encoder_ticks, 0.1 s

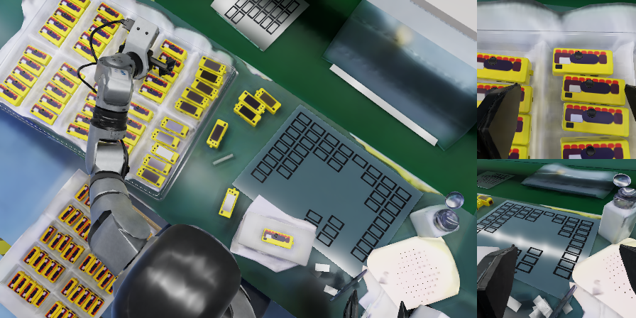R joints 16 -16 -70 -39 23 47 79, 170 -276 156, 88 39 -27, 39 -92 -4, 80. L joints -33 51 23 12 -1 74 -37, 331 375 54, 65 8 -76, 13 -99 1, 80. Camera 117 -8 937, 14 11 -98, 59 -81 0
2227,1865,1255,1602,2314,2583,2951,80,1667,2624,2306,2190,2032,2891,1622,80

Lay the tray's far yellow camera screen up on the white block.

2227,1865,1255,1602,2314,2583,2951,80,1659,2622,2299,2201,2033,2883,1623,73
